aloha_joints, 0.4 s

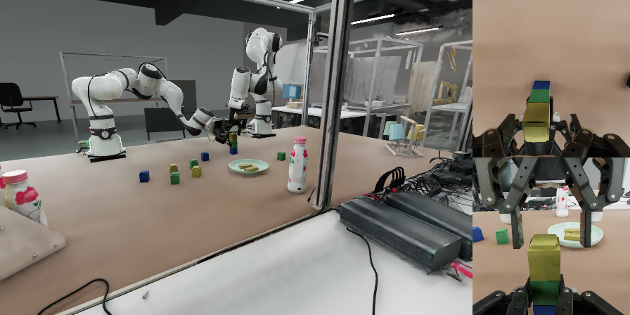R joints -47 -77 121 -103 -24 144 123, 297 83 56, 96 0 -29, 0 -100 0, 32. L joints -37 21 -15 -118 -7 129 -48, 309 74 110, -24 -1 -97, 4 -100 0, 73. Camera 1441 -610 386, -81 51 -29, 53 85 0
[-0.651, 0.374, -0.260, -2.059, -0.126, 2.254, -0.838, 0.82, -0.816, -1.343, 2.114, -1.803, -0.422, 2.519, 2.153, 0.36]

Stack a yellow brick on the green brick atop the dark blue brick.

[-0.586, 0.282, -0.218, -2.049, -0.143, 2.152, -0.824, 0.72, -0.820, -1.343, 2.119, -1.801, -0.424, 2.529, 2.149, 0.82]
